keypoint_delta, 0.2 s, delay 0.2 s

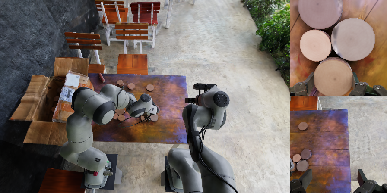R 329 892 487, 2 89 46, 100 -1 -4, 88. L 13 1258 524, 0 100 0, 53 0 -85, 70. Camera 1277, 1 86 50, 100 -1 0

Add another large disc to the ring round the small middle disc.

R500500500495500500504500500 L501502501478501533522501464
